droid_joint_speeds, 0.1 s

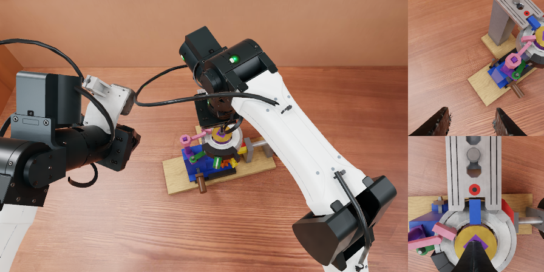R joints 37 127 139 -85 7 21, 393 24 238, 31 8 -95, 26 -97 0, 0. L joints -8 70 82 -64 7 11, 299 194 315, 59 -20 -79, -34 -94 -2, 36. Camera 54 8 754, 49 8 -87, 5 -100 -6

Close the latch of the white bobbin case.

[0.00, -0.17, -0.47, 0.38, 0.00, -0.04, 1.00, 0.00, 0.00, 0.00, 0.00, 0.00, 0.00, 0.60]
